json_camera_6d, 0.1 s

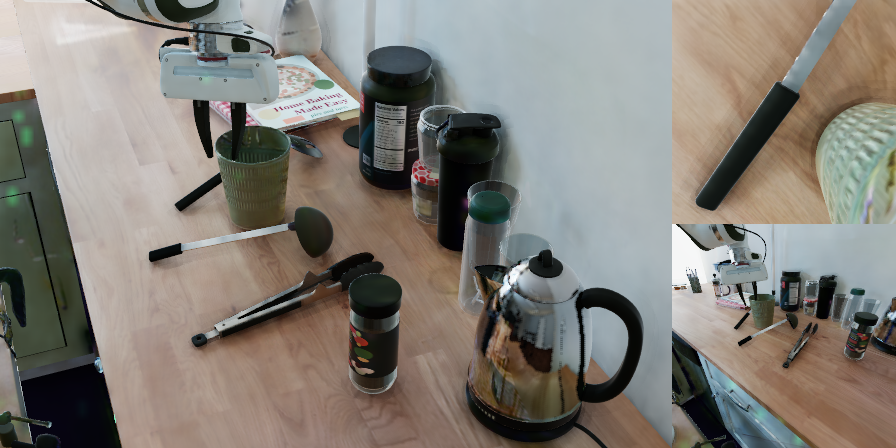R -190 -125 1496, 2 94 33, 94 10 -33, 40. Camera 893, 0 -81 -58
{"arm": {"position": [-0.190, -0.125, 1.496], "rotation": [0.340, -0.317, 0.885, 0.940, 0.099, -0.326], "gripper": 0.040}}

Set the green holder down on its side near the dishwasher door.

{"arm": {"position": [-0.191, -0.126, 1.497], "rotation": [0.339, -0.316, 0.886, 0.941, 0.100, -0.324], "gripper": 0.035}}
